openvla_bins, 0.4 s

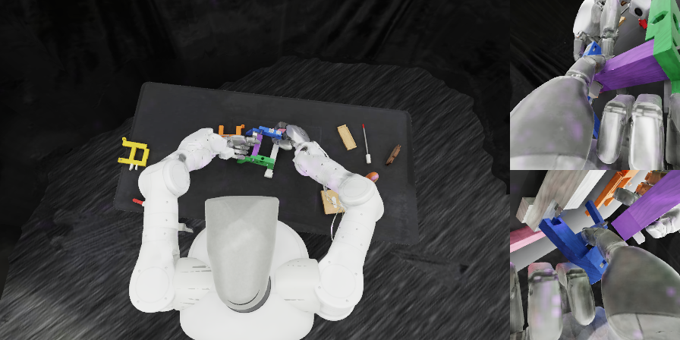R 77 -148 1331, -73 -4 68, -32 90 -29, 9, tips -39 -86 194, -40 -102 194, -24 -78 98, -3 -82 92, 18 -87 80. L 11 -104 1292, 100 8 -1, -1 29 96, 31, tips -45 74 197, -45 114 198, -25 75 101, -5 78 96, 15 80 86. Camera 1288, -1 -30 -96

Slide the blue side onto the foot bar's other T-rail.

127 130 129 127 127 127 0 128 128 128 128 128 128 128 128 128 128 128 128 128 128 128 128 128 127 131 128 128 0 128 128 128 128 128 128 128 128 128 128 128 128 128 128 128
